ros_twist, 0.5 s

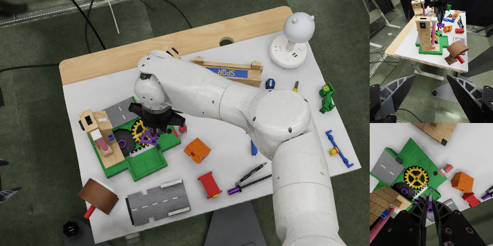R 428 -50 148, -16 10 -98, -54 -84 0, 7. L 390 327 222, 15 -61 -78, -97 -25 1, 69. Camera 83 -37 1230, 31 -8 -95, -26 -96 0

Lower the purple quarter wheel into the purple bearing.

right_twist: {linear: {x: 0.027, y: 0.057, z: -0.028}, angular: {x: -0.01, y: -0.01, z: -0.72}}
right_gripper: {position: 0.000}
left_twist: {linear: {x: 0.000, y: 0.000, z: 0.000}, angular: {x: 0.00, y: 0.00, z: 0.00}}
left_gripper: {position: 0.070}
